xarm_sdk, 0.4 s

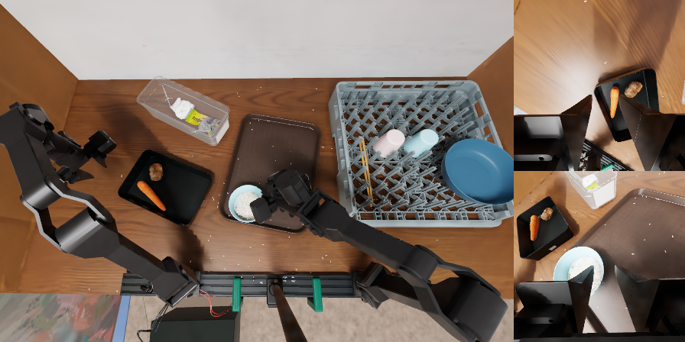R 258 18 96, 46 50 -73, 55 -81 -21, 32. L 304 509 158, 0 0 -100, 73 -69 0, 39. Camera 63 38 798, 35 2 -94, 0 -100 -2
right.set_servo_cartesian([257.7, 18.4, 95.5, -163.7, -40.2, 23.4])
right.set_gripper_position(316)
left.set_servo_cartesian([303.7, 509.4, 158.4, 179.9, -0.1, 46.5])
left.set_gripper_position(385)

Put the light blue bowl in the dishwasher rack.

right.set_servo_cartesian([260.6, 31.3, 71.7, -163.7, -40.3, 24.0])
right.set_gripper_position(294)
left.set_servo_cartesian([303.7, 509.5, 158.4, 179.9, -0.2, 46.5])
left.set_gripper_position(396)
